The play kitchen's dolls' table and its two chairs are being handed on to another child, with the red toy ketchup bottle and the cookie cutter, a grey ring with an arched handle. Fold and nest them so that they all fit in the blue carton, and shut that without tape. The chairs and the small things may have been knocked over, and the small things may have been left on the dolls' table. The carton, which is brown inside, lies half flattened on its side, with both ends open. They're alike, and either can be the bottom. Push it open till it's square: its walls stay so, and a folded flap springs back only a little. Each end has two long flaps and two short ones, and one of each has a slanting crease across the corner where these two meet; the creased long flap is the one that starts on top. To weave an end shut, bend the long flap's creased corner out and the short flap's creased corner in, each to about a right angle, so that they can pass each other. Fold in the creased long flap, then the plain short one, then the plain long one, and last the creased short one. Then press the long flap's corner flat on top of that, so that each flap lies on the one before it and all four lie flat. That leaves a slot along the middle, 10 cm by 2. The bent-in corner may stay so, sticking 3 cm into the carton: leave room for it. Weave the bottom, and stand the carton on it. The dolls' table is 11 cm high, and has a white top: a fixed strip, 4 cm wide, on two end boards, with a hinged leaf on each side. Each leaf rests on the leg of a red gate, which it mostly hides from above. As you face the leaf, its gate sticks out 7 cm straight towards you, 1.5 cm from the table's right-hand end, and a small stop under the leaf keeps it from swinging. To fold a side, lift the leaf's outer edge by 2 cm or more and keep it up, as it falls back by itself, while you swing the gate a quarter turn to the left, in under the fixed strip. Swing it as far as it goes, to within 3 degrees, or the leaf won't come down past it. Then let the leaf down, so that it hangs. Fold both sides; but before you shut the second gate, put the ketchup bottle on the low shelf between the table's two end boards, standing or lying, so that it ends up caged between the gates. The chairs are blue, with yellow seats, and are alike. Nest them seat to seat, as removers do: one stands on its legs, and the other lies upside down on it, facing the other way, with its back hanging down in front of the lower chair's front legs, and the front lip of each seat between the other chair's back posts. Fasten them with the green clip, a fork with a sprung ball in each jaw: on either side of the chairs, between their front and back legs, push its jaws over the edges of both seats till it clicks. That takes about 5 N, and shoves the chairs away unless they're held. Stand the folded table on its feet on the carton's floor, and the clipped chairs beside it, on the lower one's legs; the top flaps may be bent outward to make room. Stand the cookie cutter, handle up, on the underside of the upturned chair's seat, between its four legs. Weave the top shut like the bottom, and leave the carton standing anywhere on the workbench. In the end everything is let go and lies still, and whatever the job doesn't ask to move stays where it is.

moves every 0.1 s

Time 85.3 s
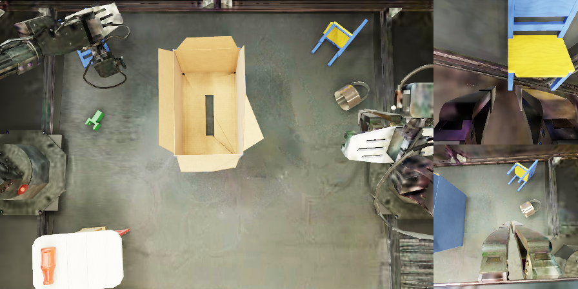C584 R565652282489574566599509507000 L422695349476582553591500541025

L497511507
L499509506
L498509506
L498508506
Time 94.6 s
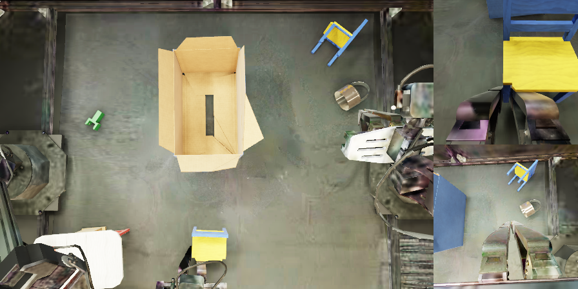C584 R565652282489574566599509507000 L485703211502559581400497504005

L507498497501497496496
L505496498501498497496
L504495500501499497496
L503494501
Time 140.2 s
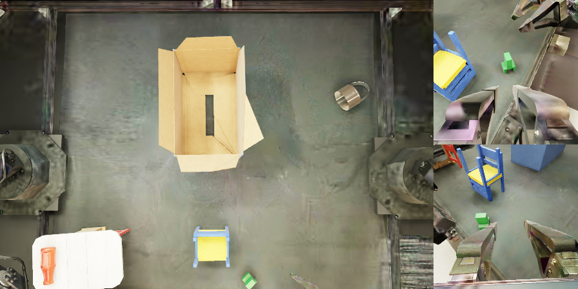C584 R534694193436541564571500571041 L497689180574555539456495590018

R472515477 L474481489499515499493
R471516476 L473481490499516499493
R472514477 L475481490499514499500
R482507486 L471482492498516499495
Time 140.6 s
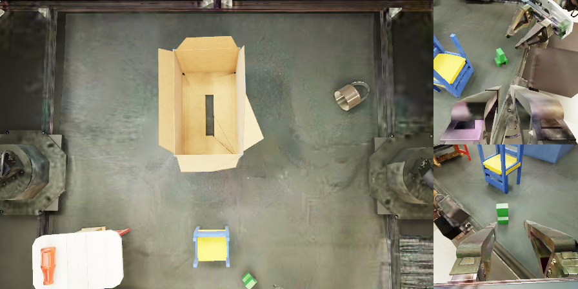C584 R526700186436542564571500571041 L488684176580555525473496596009

R490500494 L467483495497519499500
R494497499 L469489508497521501492
R496497499 L473496520498521502500
R495496499 L486506533500514503500
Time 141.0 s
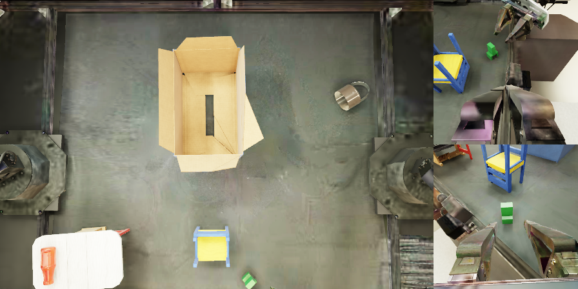C584 R525701185436542564571500571041 L477680179582556503497499600000

R496497500 L498513539501508504500
R498498501 L504517542501504505500
L506518541500502505500
L505519540500500505500
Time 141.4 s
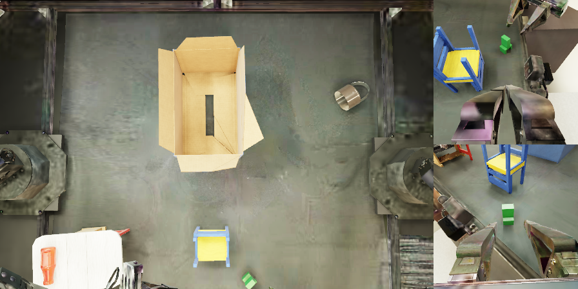C584 R524700185436542564571501570041 L479685193579561498503499600000

L505517536500500505500
L503513526501500504500
L503511522500499504500
L501511519500499503500
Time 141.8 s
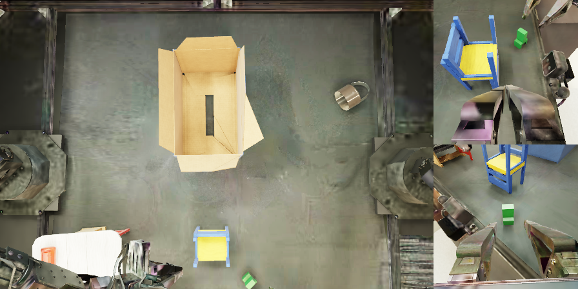C584 R524700185436542564571501570041 L480689202577564498503500600000

L502510520500499503500
L501510517500499503500
L501509515500499503500
L500508512
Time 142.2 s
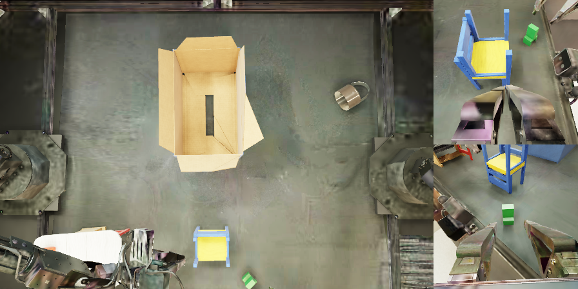C584 R524700185436542564571501570041 L481691207575566498502500600000

L500507511
L500506510500499502500
L500507510
L500506510
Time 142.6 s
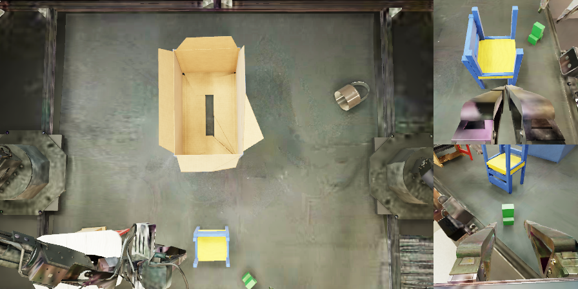C584 R524700185436542564571501570041 L482693209575567498502500600000

L500505508
L499504505
L499504503
L499503503
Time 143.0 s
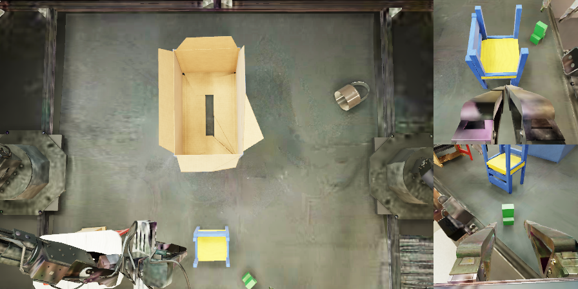C584 R524700185436542564571501570041 L482693210574567498502500600000

L498503503
L498503503
L499503503
L500502502
L500502501
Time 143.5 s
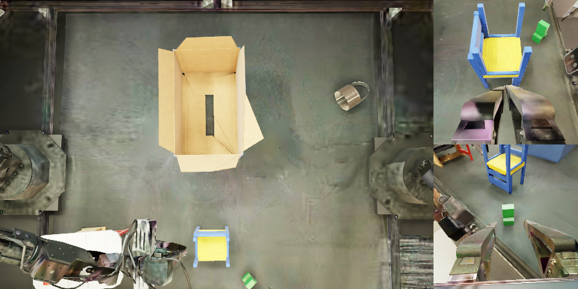C584 R524700185436542564571501570041 L482693211574567499501500600000

hold
hold
R490505509500499499500
R482511517
R477514524
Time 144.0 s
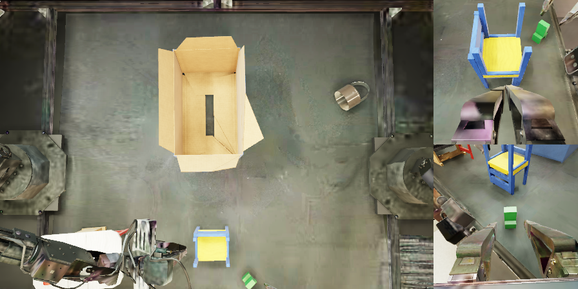C584 R520702187435543563570501571041 L482693211574567499501500600000

R478514524
R488511515
R497508507
R502507502
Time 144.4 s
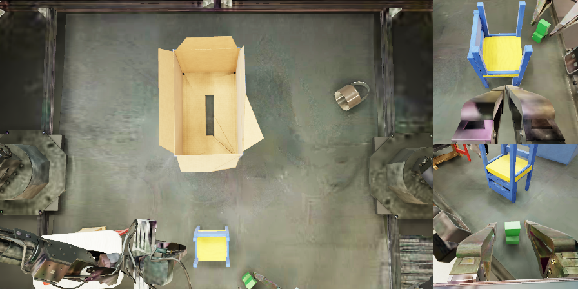C584 R515703192436543564571501571041 L482694211574567499501500600000

R502506501
R502506501
R502507501
R502506501501500499460
R502504501501500499460
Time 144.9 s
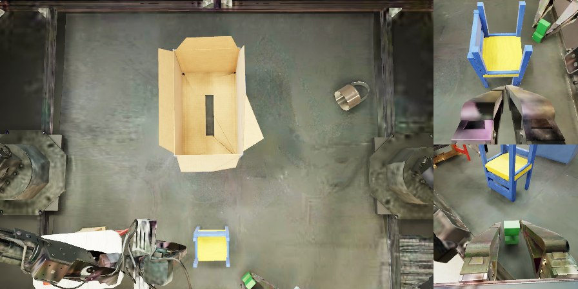C584 R515704192436543564571500571024 L482694211574567499501500600000

R501502500500500499474
R501502500500500499479
R501502500500500499479
R501502500501500499479
R501502500
R501502500
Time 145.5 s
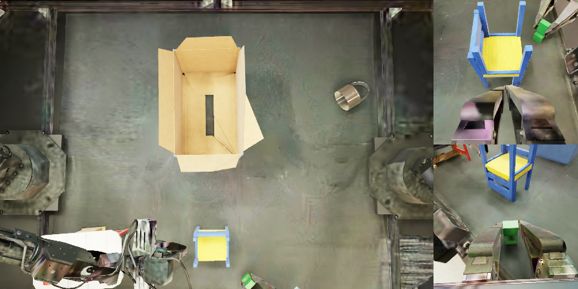C584 R515704192436542564570500571022 L482694211574567499501500600000

R502488500502498496490
R503476501503496493490
R505475502505494489490
R504478501506491487490
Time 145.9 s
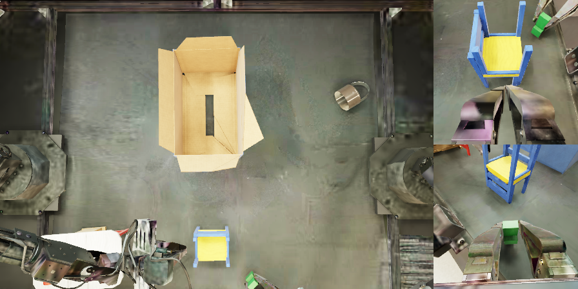C584 R517701193438546564565485574022 L482694211574567499501500600000

R504485502506490486490
R503487502506489486490
R503489503507489485490
R503490504507489486490
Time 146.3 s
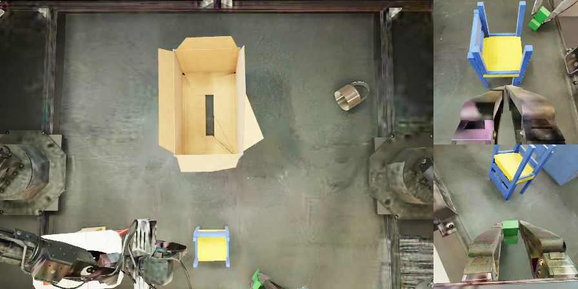C584 R520700194439552560548464580022 L482694211574567499501500600000

R502490504506489486490
R502490505506489486490
R502490505506489486490
R502490505506488487490
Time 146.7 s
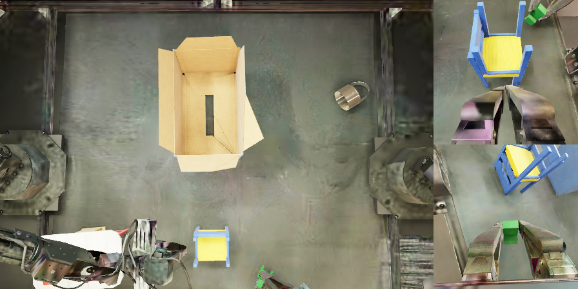C584 R522700195442558557526447580022 L482694211574567499501500600000

R503490505505488487490
R502490504505487487490
R502491505505487487490
R502491505505487488490
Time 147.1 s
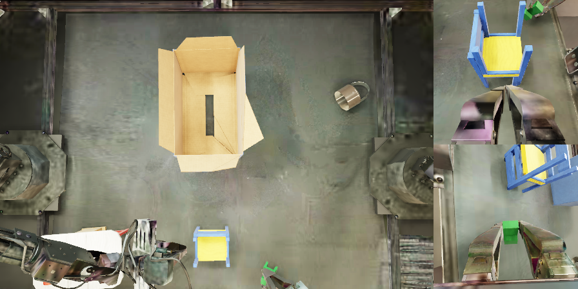C584 R524700197444564553500436577022 L482694211574567499501500600000

R502491505505487488490
R502491504505486489490
R502492504505485489490
R501492505504484489490
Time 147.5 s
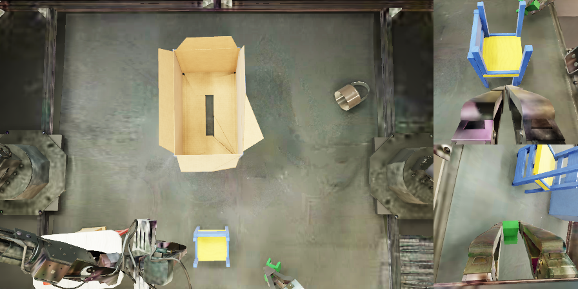C584 R526700198446568549474431567022 L482694211574567499501500600000

R501492505504484490490
R500492505504485490490
R500492505505484490490
R500492504504484490490
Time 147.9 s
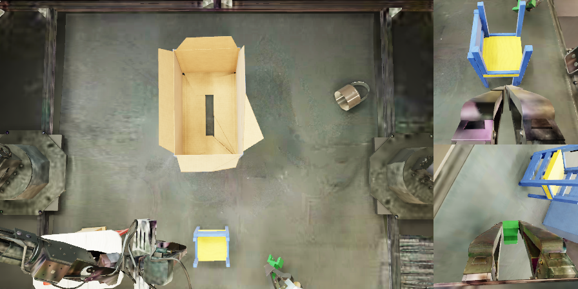C584 R528700200447573544450432553022 L482694211574567499501500600000

R500493505504484491490
R499494505504484491490
R499494505504483491490
R498493504504483491490
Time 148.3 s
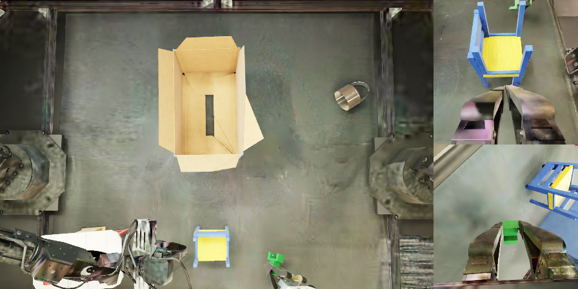C584 R529700201449577538430437534021 L482694211574567499501500600000

R498493505504483491490
R498494505504483491490
R497494505504483492490
R496494505504483492490
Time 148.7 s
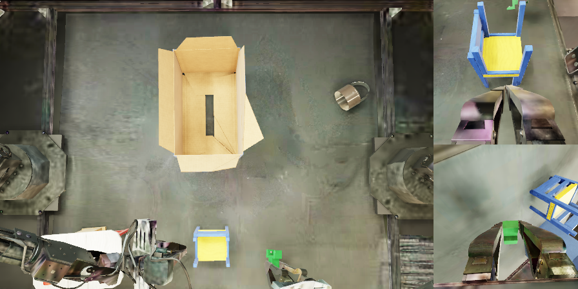C584 R529700203451581533417445511021 L482694211574567499501500600000

R496495505504482492490
R496495505504482493490
R496495503502490496490
R497494502499497499490
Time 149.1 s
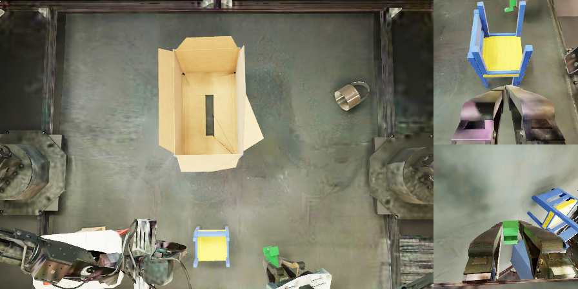C584 R528700204453584529412453492021 L482694211574567499501500600000

R497494501
R497494500
R497495500
R497495500
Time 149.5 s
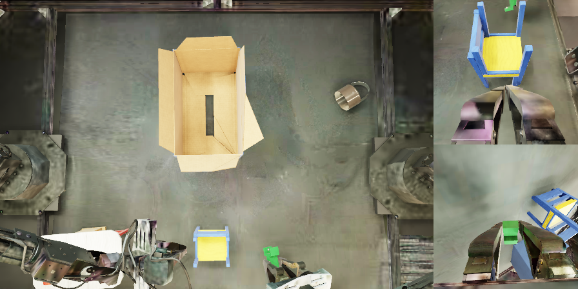C584 R528699204453584528412453493021 L482694211574567499501500600000

R497496501
R498497500
R498498500
hold
R499500501502492497490
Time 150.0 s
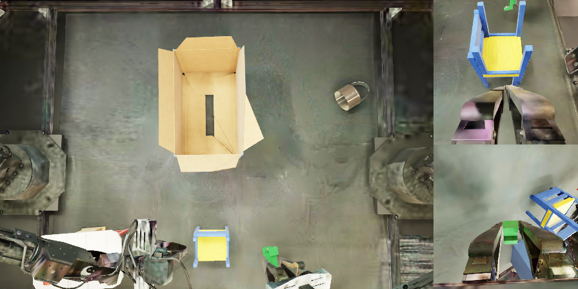C584 R528699204453584527412453492022 L482694211574567499501500600000

R498500502505485494490
R498500505505482493490
R498501506505481492490
R498501506505481492490
